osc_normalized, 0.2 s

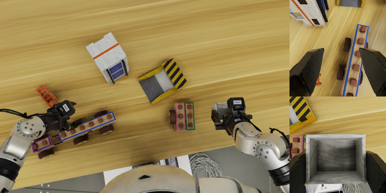R 180 -267 166, 51 -7 -86, -14 -99 -1, 63. L 261 171 162, 28 -57 -77, -91 -43 -1, 51. Camera 126 -11 894, 19 -4 -98, -18 -98 0

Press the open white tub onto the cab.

[0.020, 0.056, -0.061, 0.000, 0.000, 0.000, 0.43, 0.000, 0.000, 0.000, 0.000, 0.000, 0.000, -0.28]
